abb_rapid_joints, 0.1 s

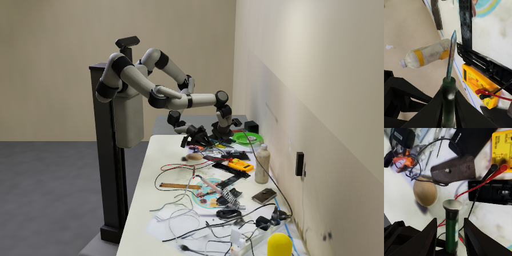R joints -58 8 -53 -67 15 72 -74, 463 37 149, -34 41 -85, 77 -40 -50, 29. L joints -44 35 -93 -117 -41 65 -2, 426 0 132, 87 -24 -43, -35 30 -89, 12. Camera 938 -1578 827, -34 88 -34, 93 36 0
T_ROB_R: MoveAbsJ [-58.2,8.2,-52.6,-67.3,15.1,72.0,-73.6], vmax, fine, tool0;
T_ROB_R: g_MoveTo 29.2;
T_ROB_L: MoveAbsJ [-43.7,35.1,-93.0,-116.9,-41.2,65.5,-1.9], vmax, fine, tool0;
T_ROB_L: g_MoveTo 12.2;

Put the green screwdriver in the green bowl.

T_ROB_R: MoveAbsJ [-61.5,9.8,-52.6,-63.8,13.7,72.2,-75.6], vmax, fine, tool0;
T_ROB_R: g_MoveTo 32.0;
T_ROB_L: MoveAbsJ [-44.0,37.0,-92.2,-117.7,-40.2,64.2,-2.2], vmax, fine, tool0;
T_ROB_L: g_MoveTo 0.0;
